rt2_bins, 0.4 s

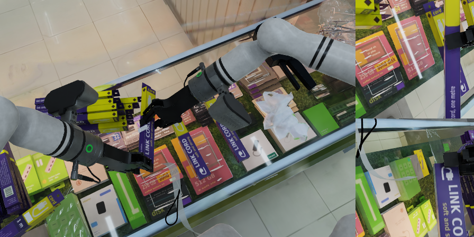R 391 -15 113, 9 79 -60, 29 56 78, 26. L 299 41 121, -22 -46 -86, -36 -78 51, 31. Camera 118 43 743, 37 -18 -91, -43 -90 0

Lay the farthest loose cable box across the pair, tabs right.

0 128 128 128 128 128 128 255 119 140 137 128 128 128 119
